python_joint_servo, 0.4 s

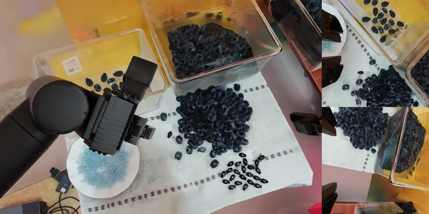R joints -37 -110 73 -138 -92 12 -23, 327 -375 175, 57 8 -82, 19 -98 4, 82. L joints -67 27 -73 -94 115 68 56, 432 10 147, 26 -18 -95, -70 -72 -5, 27. Camera 172 46 879, 35 -14 -92, -37 -93 0
right.servo_j([-0.642, -1.917, 1.276, -2.413, -1.598, 0.215, -0.402])
right.gripper.move(0.082)
left.servo_j([-1.170, 0.465, -1.278, -1.641, 1.999, 1.185, 0.978])
left.gripper.move(0.027)

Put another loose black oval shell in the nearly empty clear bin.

left.servo_j([-0.979, 0.352, -1.357, -1.679, 1.898, 0.998, 1.059])
